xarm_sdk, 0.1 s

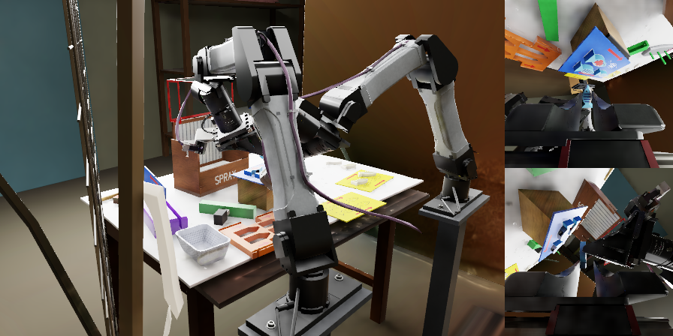R 301 63 174, 91 -3 -41, 34 61 71, 28. L 333 76 158, -11 -45 -88, 73 -64 24, 20. Camera -345 777 427, 68 -67 -31, -71 -71 -1
right.set_servo_cartesian([301.4, 63.2, 173.8, 119.9, 34.8, 106.3])
right.set_gripper_position(276)
left.set_servo_cartesian([332.9, 75.6, 157.7, 164.9, 23.7, 42.5])
left.set_gripper_position(197)

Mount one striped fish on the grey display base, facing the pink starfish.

right.set_servo_cartesian([299.1, 60.9, 162.5, 121.9, 35.7, 108.5])
right.set_gripper_position(273)
left.set_servo_cartesian([331.0, 72.7, 157.8, 164.9, 23.8, 41.9])
left.set_gripper_position(82)
